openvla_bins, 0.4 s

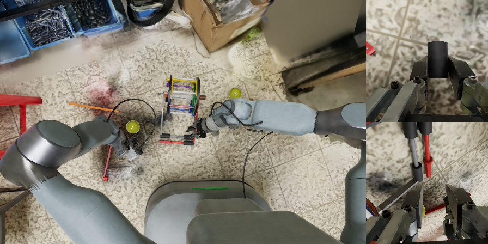R 20 58 965, -61 33 72, -2 90 -43, 29. L -222 145 1025, 25 37 89, -83 56 -1, 22. Camera 1105, 9 -5 -100

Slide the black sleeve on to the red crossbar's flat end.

112 150 185 120 131 125 70 147 114 128 138 130 40 0
